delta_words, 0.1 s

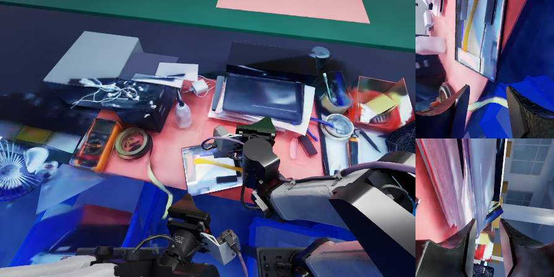R 163 457 293, 11 20 97, 5 -98 20, 30. L -45 512 75, 38 50 78, 21 78 -59, 49. Camera 558, 0 88 47, 100 0 0

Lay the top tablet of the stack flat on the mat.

R right 0 close 1 L close 1
